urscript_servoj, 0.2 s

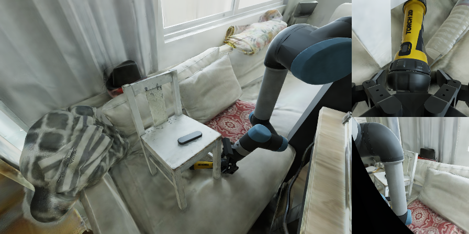R joints -140 30 66 -210 -92 5, 318 433 66, 33 24 -91, 57 -82 -1, 85. Camera 228 880 825, 48 -54 -69, -79 -61 -6
servoj([-2.4439, 0.5210, 1.1485, -3.6658, -1.5995, 0.0899])
rq_move(1)

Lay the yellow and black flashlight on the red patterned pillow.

servoj([-2.4465, 0.5353, 1.1175, -3.6422, -1.5983, 0.0877])
rq_move(121)
